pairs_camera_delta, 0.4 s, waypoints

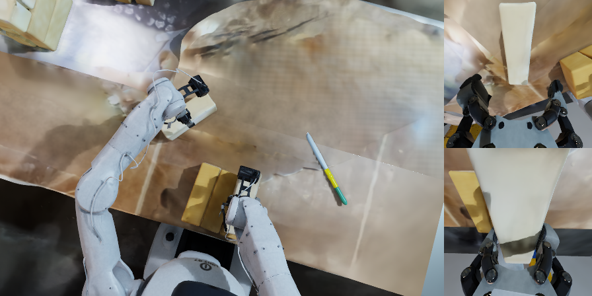R 73 184 1114, 3 -1 100, 96 28 -3, 79. L -144 -133 1155, 6 2 100, 57 82 -6, 120. Camera 1331, 0 -7 -100

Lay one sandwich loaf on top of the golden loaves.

R: position x=-21 y=+16 z=-3 rotation rx=+0.2 ry=-0.2 rz=+2.6 grip=-3 | L: position x=+0 y=+0 z=+0 grip=+1
